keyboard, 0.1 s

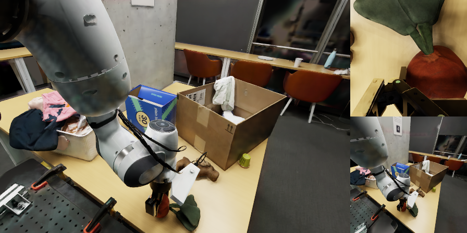R -21 600 367, 0 100 0, -45 0 -89, 75. Camera 635, 3 53 85, 100 -5 0

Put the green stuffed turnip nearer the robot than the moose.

> z13
